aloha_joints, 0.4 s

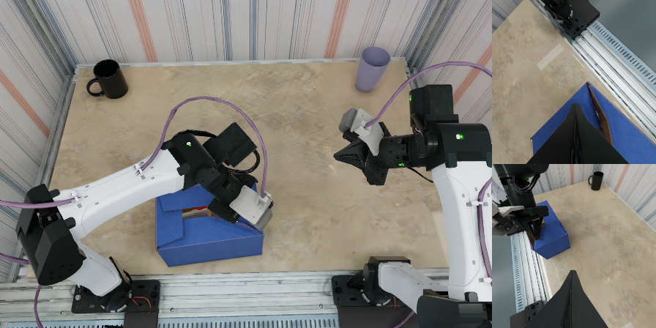R joints 0 62 77 -80 -45 -56, 201 -191 306, 31 70 -64, 91 -41 -1, 0. L joints -55 87 75 -57 26 71, 135 -17 184, -18 -50 -85, -78 60 -18, 0. Camera -169 -2 936, 50 0 -87, -2 -100 -1
[-0.966, 1.524, 1.313, -1.001, 0.460, 1.237, 0.00, -0.003, 1.083, 1.342, -1.397, -0.779, -0.977, 0.00]

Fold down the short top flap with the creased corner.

[-0.912, 1.508, 1.381, -1.141, 0.469, 1.322, 0.00, -0.003, 1.083, 1.342, -1.397, -0.779, -0.977, 0.00]
